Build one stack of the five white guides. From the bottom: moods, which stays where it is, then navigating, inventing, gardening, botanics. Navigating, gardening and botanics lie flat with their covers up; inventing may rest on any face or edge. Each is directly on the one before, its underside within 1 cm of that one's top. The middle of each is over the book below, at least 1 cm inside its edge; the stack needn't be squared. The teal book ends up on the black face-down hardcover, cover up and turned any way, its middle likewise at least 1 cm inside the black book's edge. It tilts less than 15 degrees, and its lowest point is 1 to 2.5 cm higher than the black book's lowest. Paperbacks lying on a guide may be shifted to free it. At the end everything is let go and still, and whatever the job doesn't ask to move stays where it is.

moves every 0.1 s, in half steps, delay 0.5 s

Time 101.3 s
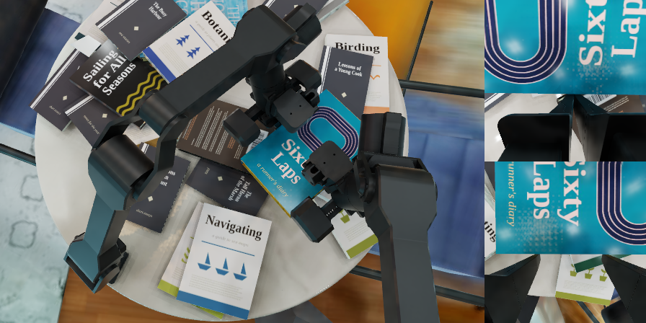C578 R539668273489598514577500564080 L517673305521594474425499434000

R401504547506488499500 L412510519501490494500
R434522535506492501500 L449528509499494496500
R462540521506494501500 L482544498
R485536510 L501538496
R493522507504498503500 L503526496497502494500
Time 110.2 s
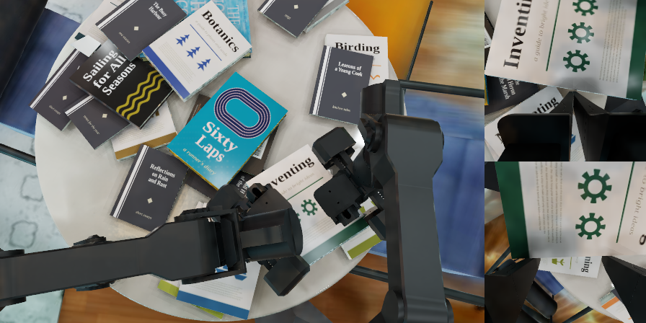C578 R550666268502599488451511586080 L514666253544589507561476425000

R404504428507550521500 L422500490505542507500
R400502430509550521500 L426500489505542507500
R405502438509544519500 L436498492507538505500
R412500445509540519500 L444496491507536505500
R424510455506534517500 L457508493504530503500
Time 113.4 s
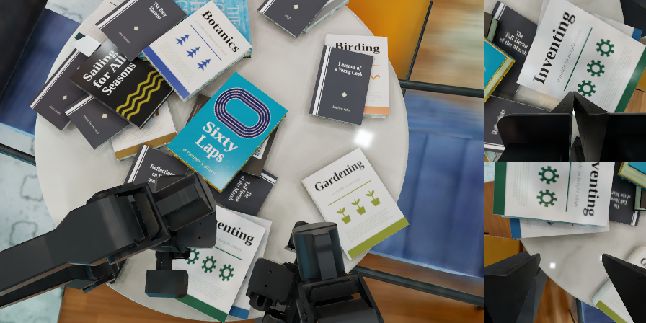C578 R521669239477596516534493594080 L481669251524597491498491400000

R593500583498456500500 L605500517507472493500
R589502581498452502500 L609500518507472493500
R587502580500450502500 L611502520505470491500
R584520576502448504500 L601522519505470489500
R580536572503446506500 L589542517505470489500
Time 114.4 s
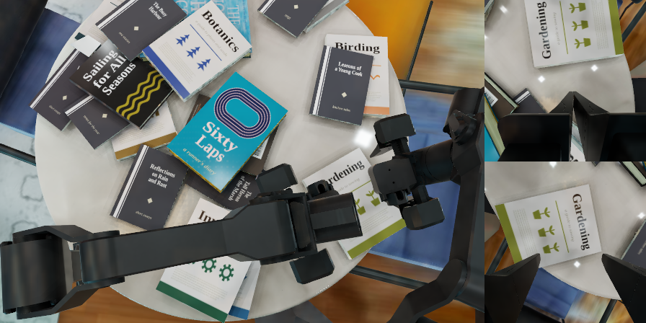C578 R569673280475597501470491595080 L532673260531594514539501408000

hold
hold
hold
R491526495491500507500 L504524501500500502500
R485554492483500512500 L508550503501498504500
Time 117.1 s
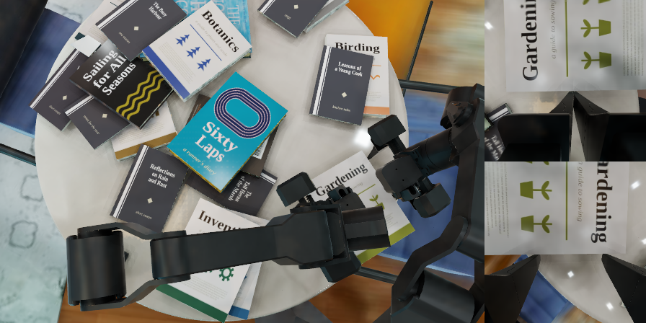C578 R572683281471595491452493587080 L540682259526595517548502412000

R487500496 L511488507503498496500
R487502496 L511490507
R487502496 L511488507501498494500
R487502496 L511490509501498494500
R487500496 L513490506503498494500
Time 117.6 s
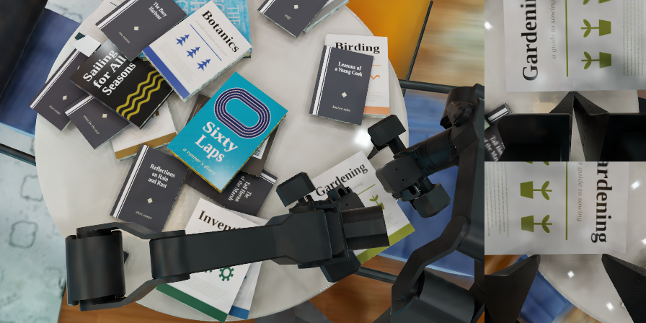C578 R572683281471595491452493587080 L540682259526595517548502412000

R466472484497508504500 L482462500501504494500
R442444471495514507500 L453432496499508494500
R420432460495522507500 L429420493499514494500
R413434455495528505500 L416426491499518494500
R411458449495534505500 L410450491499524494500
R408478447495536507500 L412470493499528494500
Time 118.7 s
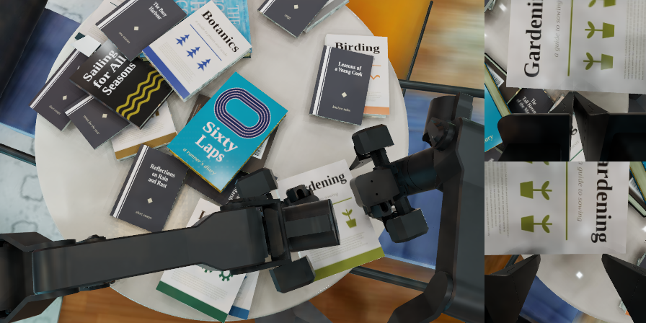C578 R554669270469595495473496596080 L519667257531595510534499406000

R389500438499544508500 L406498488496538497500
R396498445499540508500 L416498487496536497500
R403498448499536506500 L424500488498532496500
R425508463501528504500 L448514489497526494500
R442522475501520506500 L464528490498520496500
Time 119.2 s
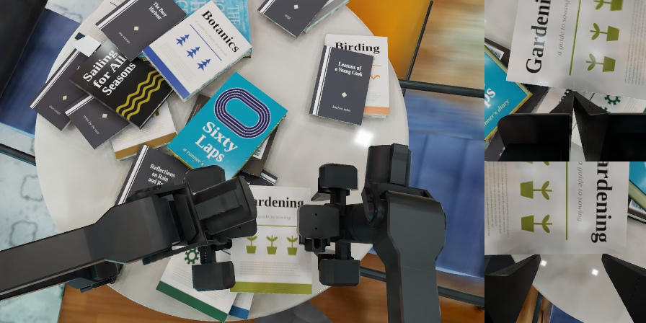C578 R532668256468595505510498600080 L494666255532595498507496400000

R468524488501508506500 L485526494498512496500
R486518498 L498520496499506496500
R496512502 L504514498
R498510500 L502510498
R500508498501502504500 L500506498
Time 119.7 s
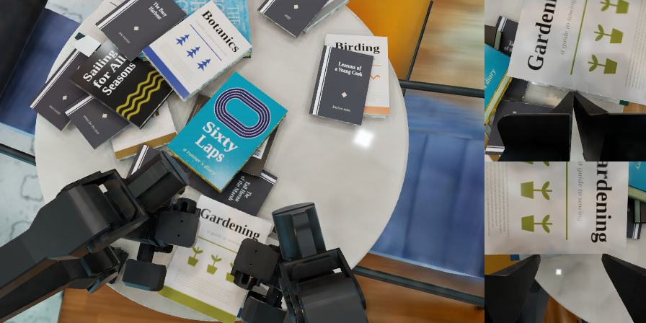C578 R510670242471595513541500591080 L474668253531594487481493402000

R502506498 L498504498
R505502495 L494500501
R511500494 L490500503
R508500497 L492500503
hold
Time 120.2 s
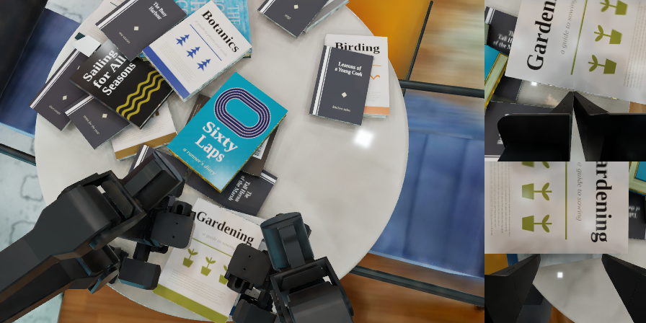C578 R508675240469594515543500590080 L472673253532594486478493403000

hold
hold
hold
R506466499500506500500 L491464511500490500500
R512430498500510502500 L483428526502478498500
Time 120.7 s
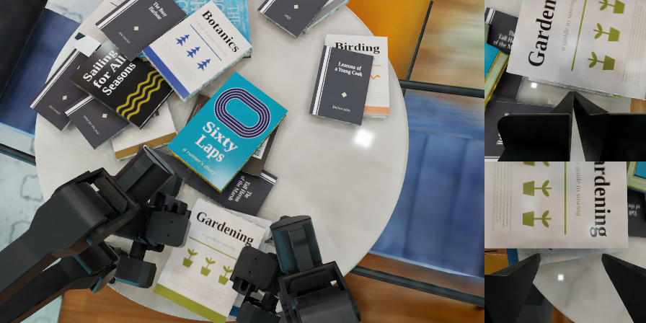C578 R509675240467593516544500590080 L471673253534593485476493403000

R501430538504514503500 L485440571503464496500
R489452572502516504500 L488472606506456497500
R477476602505516505500 L490492626506460497500
R476492608505514505500 L492500626504470498500
R474500608503512506500 L492500628506480497500
R474500610503512506500 L492500628508486499500
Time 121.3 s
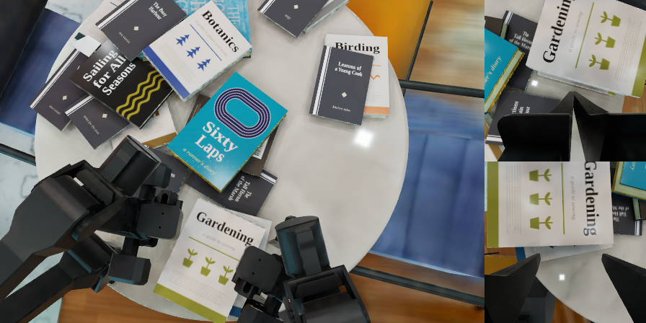C578 R510667240467593517547500588080 L469665257536593489487494401000

R474500610503512506500 L492500628508490499500
R472500609505512505500 L492500628506494497500
R472498609505514505500 L492500626506496497500
R474500608503514506500 L494500626506498499500
R474500610503512508500 L492498628508500501500
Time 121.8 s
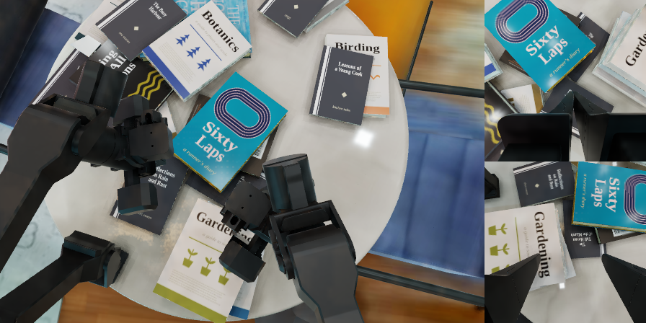C578 R504663265465591525558500582080 L467663288539592503514497401000

R474500608505512507500 L490500628508502499500
R474500608505512507500 L492500626506504499500
R474500608503512508500 L492500626506504499500
R473512606503512506500 L494502624506506499500
R475522600503512508500 L494504624506506499500
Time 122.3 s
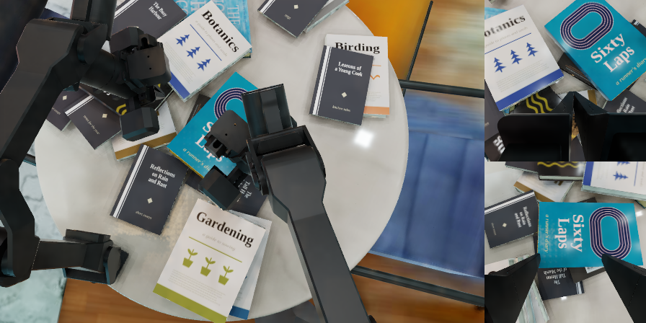C578 R497664293464588531567501575080 L466664320540591510519502402000

R482530577503510506500 L493508602506504501500
R487532556502508504500 L494508579506504499500
R494520529 L497508541
R497506508 L500502512
R500500502
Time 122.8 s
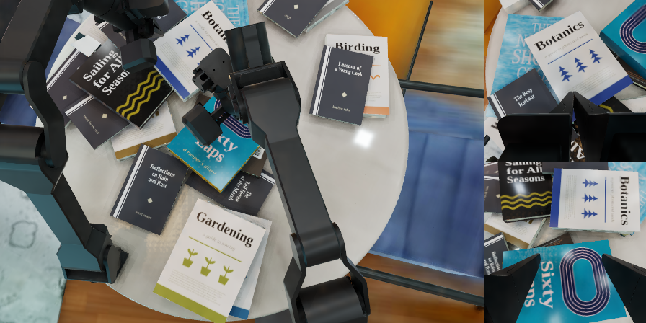C578 R490667320463585537574503567080 L464665351541590513515507401000

hold
hold
hold
hold
hold
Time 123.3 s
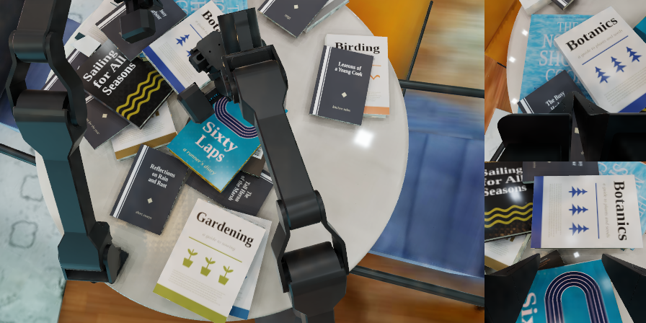C578 R488673329463584540577504564080 L463666364542590514513510401000

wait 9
R494518501500500498500 L504520499499508506500
R488536502499500494500 L508538499499518510500
R486538504499500494500 L508546497497518510500
R490534503 L506542497497512506500
R495528505 L502538498496504502500
R497528504 L501534496494502501500
R495516505 L505520491
R495502507 L509508491
R489488507502500498500 L514504486
R483480510502498498500 L518502486
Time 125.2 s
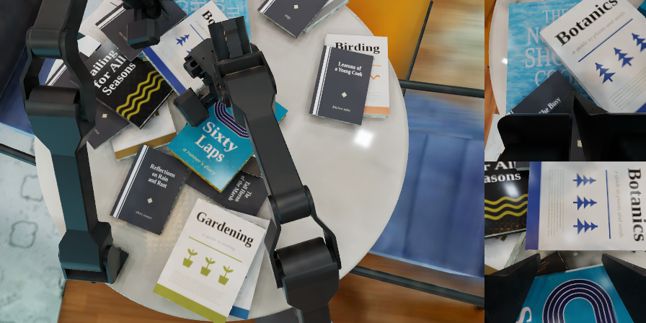C578 R486680330465585539577502564080 L465675364538592508502508400000

R483478510 L514504486
R485480508502496500500 L515502488
R486468502 L512492484
R485458496 L510480481
R482448488506498501500 L505464473
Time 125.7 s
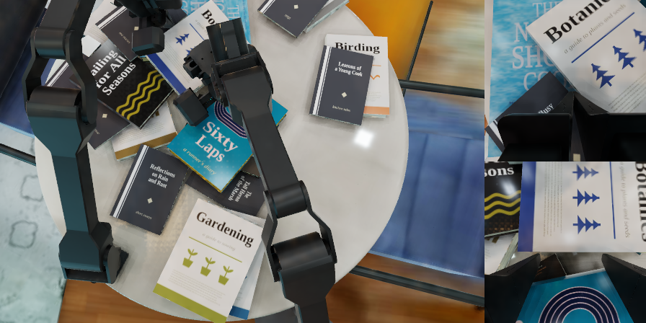C578 R485683331467586539577501563080 L466679362537593507502507400000

R480438482506498501500 L502454469
R482456488 L505470477
R488474500504498503500 L512490484
R490486503504498503500 L513502490
R488486504504498503500 L513504490
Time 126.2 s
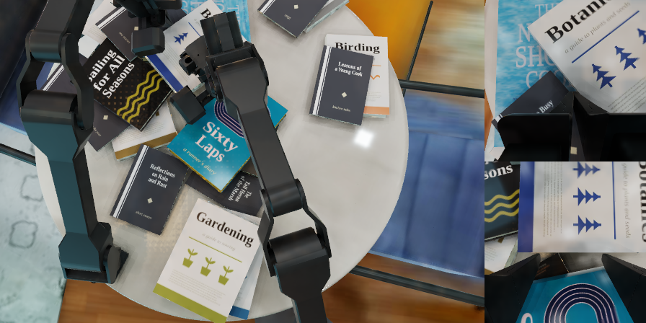C578 R484680330469588536578502563080 L466676361535593510503509400000

R488486504504498503500 L511504491
R489486506506498503500 L513502490
R489486506506498501500 L513500490
R493486505 L513500490
R490484503504498503500 L513502490
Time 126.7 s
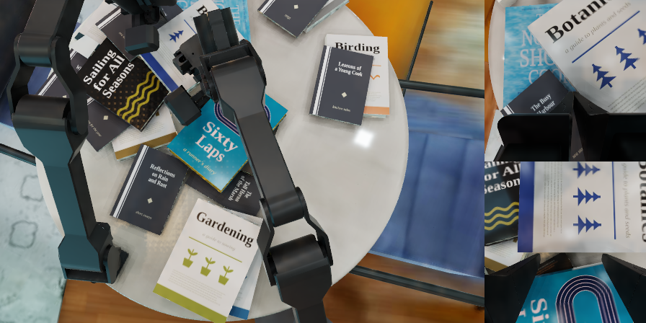C578 R483675327469588536578501563080 L464671359535593510503509401000

R490486503504498503500 L511502491
R490488503 L513502490
R491486505 L513502490
R490486503 L513500490
R491484505504498503500 L513500490
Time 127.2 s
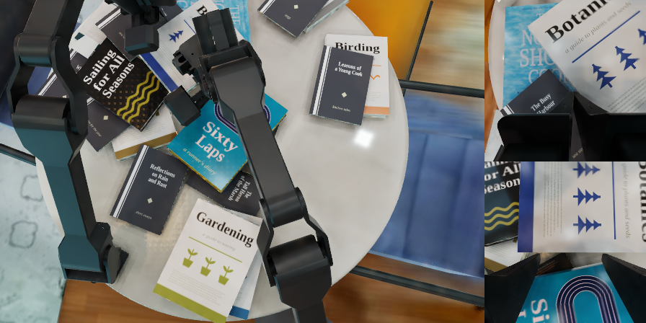C578 R483675327469588537578501563080 L464671359535593510503509401000

R491484505504498503500 L513502490
R490484503504498501500 L513502490
R490486503506498501500 L513502490
R491484505506498503500 L513502490
R494472472504494501500 L513486458496504497500
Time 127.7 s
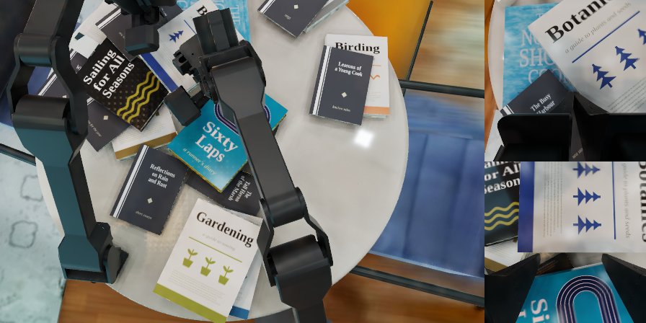C578 R483675327469588537578501563080 L464671359535593510503509401000

R501456443504492501500 L515468427495506495500
R505448417502490502500 L515458401495508495500
R508446408502488502500 L514456389495508495500
R510456404502488500500 L515468381495506495500
R511468402504486499500 L513478381495504493500
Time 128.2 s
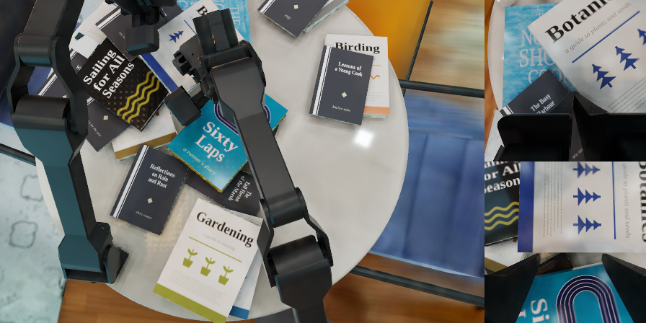C578 R483674326469588536578501563080 L464670358535593510503509400000

R511482402502486500500 L513492381495502493500
R512488404502484500500 L511500382495502493500
R513492399502484500500 L512504375495502493500
R513496396502484500500 L511504369495502493500
R512494392502484500500 L511506369495502493500
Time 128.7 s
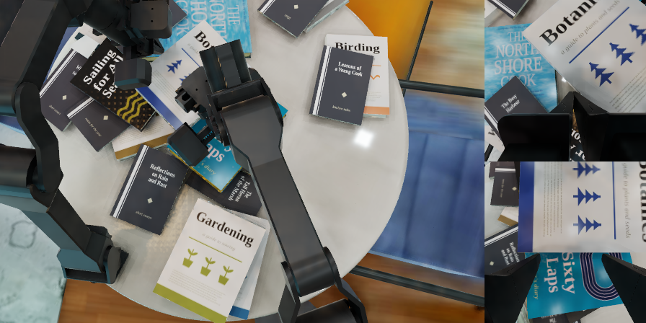C578 R487664305467589533572501569080 L466661335538592507500508400000

R514494393502484500500 L511506369493502493500
R517494379502482498500 L514504355495502491500
R519496364502480498500 L515504339495500491500
R516498389500484500500 L513504365495500493500
R508494422502488502500 L510502402495502493500
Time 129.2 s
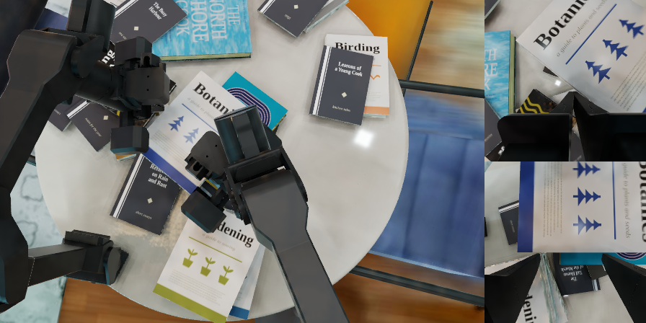C578 R492663278465589527563501577080 L467660305542591506500507400000

R505492433502488502500 L509498414497502492500
R508494422502488500500 L510498406497500492500
R507496431500490500500 L509500414497500494500
R503494445500490502500 L509500428497502494500
R501496462502492502500 L507500447498500496500
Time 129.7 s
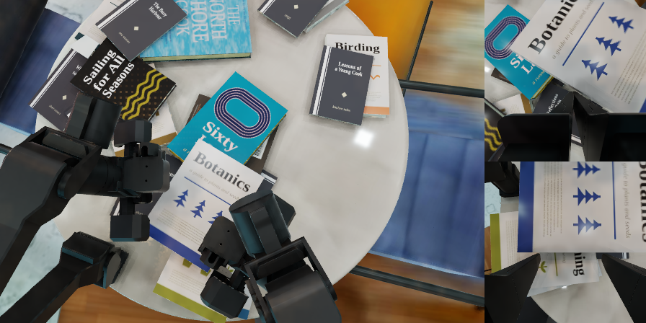C578 R498662249464591522552501585080 L469661273546589504501504400000

R500496470502494502500 L508500457498498496500
R499508478 L508510467
R498518484502496502500 L507522475498498496500
R495522493 L504524485
R496516499 L503520494
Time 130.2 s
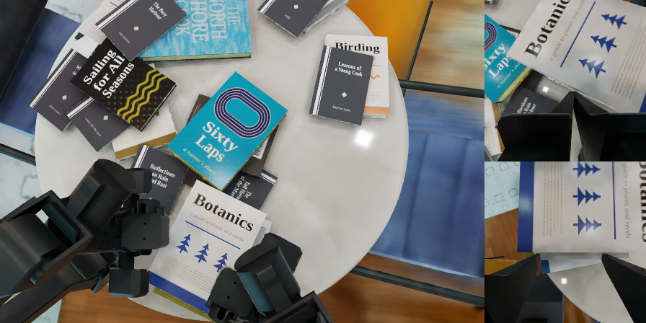C578 R501662232464591518545501589080 L470661254548588504501504400000

R498512500 L502514498
R500510498501500504500 L500512498
R502506498 L498508500
R504506498 L496506501
R507502495 L492504501
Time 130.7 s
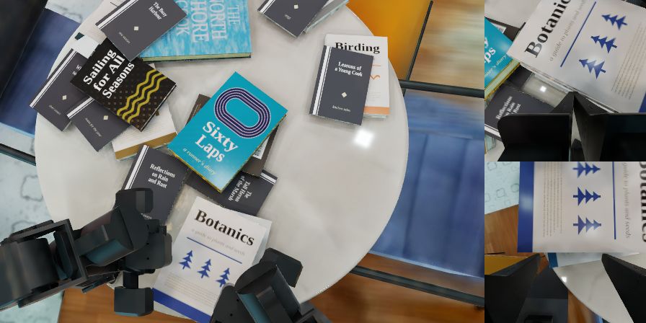C578 R502666227464592517543501590080 L471665248548588505504503400000

R511500494 L488502504
R509500495 L490500503
hold
hold
hold
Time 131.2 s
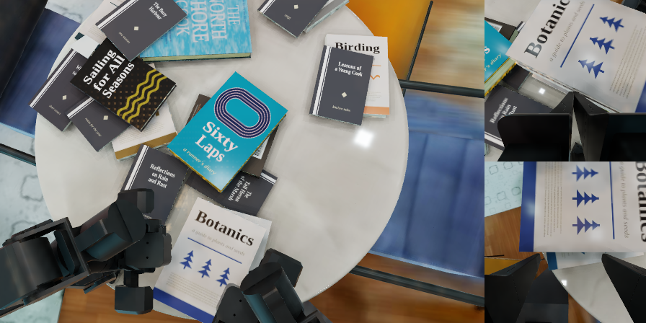C578 R502668227461590518543501590080 L470668248551586503503502400000

hold
R510466499500496500500 L493470509500500502500
R520434499500492498500 L488438518503500506500
R538430527500496500500 L498432549505502505500
R555446553500504500500 L508444574503504506500
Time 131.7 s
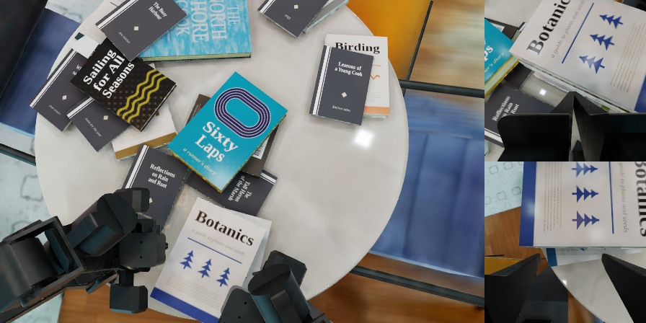C578 R503668226461590518543501590080 L469667248552586504502503400000

R552464558500506502500 L513462573502508504500
R540476547 L511474557500510502500
R521490525 L508488529500506500500
R507496509 L502494512
L500502500
hold
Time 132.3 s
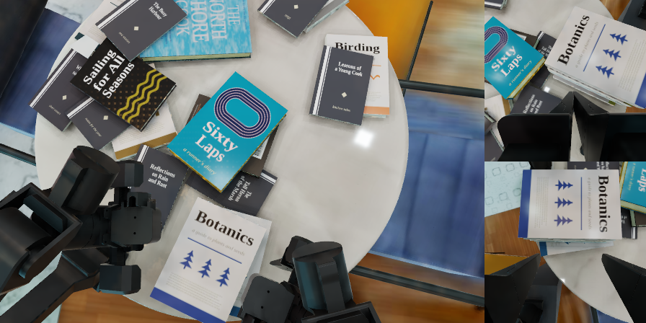C578 R511655233460590518542501591080 L469655259548588504501505400000

hold
hold
hold
hold
hold
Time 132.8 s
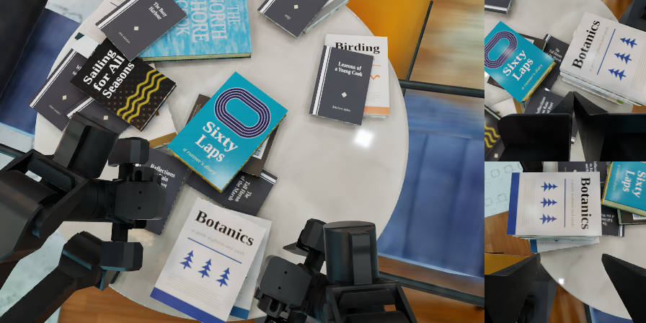C578 R515653237460590518542501591080 L470653264547588502497504400000

hold
hold
hold
hold
hold
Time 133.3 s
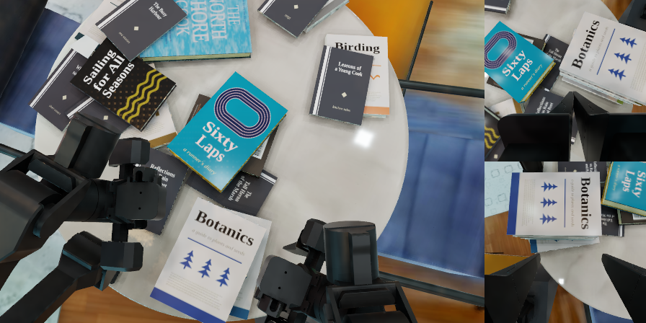C578 R515653237460590518542501591080 L470653264547588502497504400000

hold
hold
hold
hold
hold
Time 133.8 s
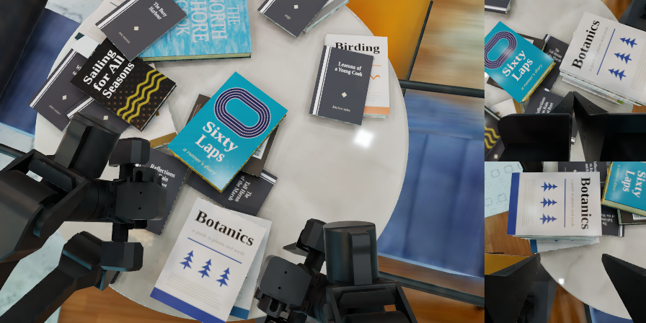C578 R515653237460590518543501590080 L470653264547588502497504400000

done
